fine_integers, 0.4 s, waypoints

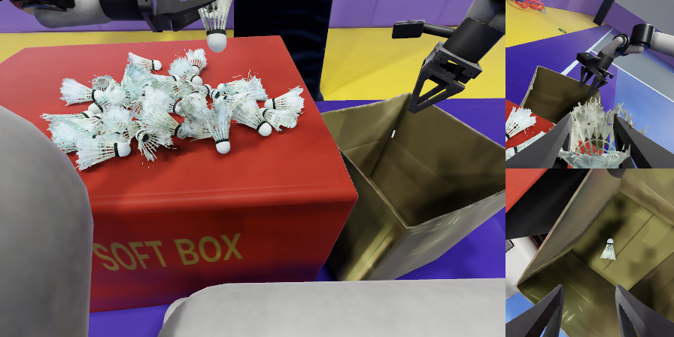R 458 -249 506, 1 29 -96, 83 -54 -16, 43. L 450 99 672, 20 -98 -6, -85 -20 49, 35. Base. Camera 61 59 751, 69 -2 -72, -2 -100 0
45842,-24893,50608,-25395,-13463,-2122,4328,45031,9901,67170,15625,-7159,9549,3460,0,0,0

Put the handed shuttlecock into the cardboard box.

45156,-22714,56509,-22542,-11021,-5728,4502,45055,9907,67168,15625,-7158,9549,3261,-13,0,-2
